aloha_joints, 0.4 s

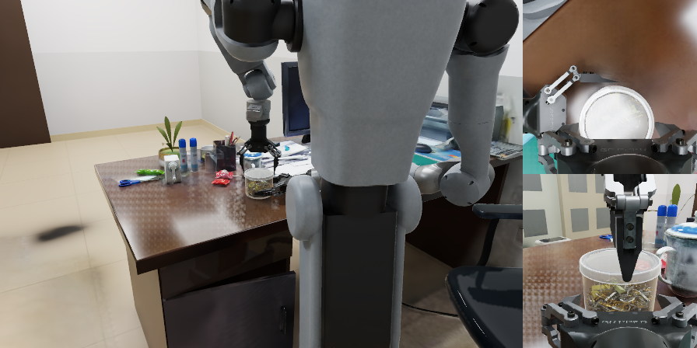R joints -62 78 -6 79 3 3 -37, 416 158 24, 34 91 -24, 94 -35 0, 102. L joints 132 71 -54 -103 20 -25 23, 416 155 73, 0 0 -100, 30 95 0, 101. Camera -690 288 498, 93 -12 -36, -13 -99 0
[2.301, 1.233, -0.936, -1.797, 0.356, -0.429, 0.406, 0.99, -1.086, 1.364, -0.105, 1.379, 0.047, 0.054, -0.651, 1.00]

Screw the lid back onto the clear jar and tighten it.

[2.156, 1.211, -0.946, -1.855, 0.294, -0.516, 0.431, 1.00, -1.143, 1.213, -0.093, 1.524, 0.138, 0.042, -0.658, 1.00]
